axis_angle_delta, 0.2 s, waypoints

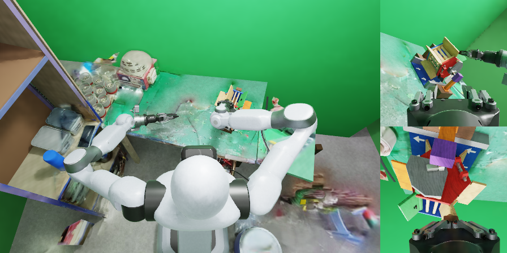R 618 -221 205, 78 -29 -55, 24 96 -15, 0. L 532 90 171, 22 -97 -14, -67 -25 70, 49. Camera -128 30 1247, 48 -2 -88, -2 -100 1

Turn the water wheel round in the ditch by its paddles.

right position: 2.1 4.8 -6.6; rotation: 0.01 -0.01 -1.00 3.8
left position: 0.0 0.0 0.0; rotation: -0.46 0.79 -0.41 0.1; gripper: 5.0
